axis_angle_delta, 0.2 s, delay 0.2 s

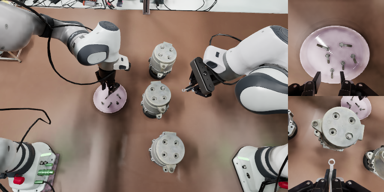R 280 -179 230, 2 37 -93, 93 33 15, 7. L 326 202 87, -29 17 -94, -61 -79 4, 41. Camera -2 20 838, 37 -1 -93, 2 -100 2

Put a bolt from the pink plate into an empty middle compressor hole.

right position: 0.0 0.0 0.0; gripper: 0.0
left position: -0.5 0.9 -3.6; rotation: 0.93 0.23 0.28 3.8; gripper: 4.1
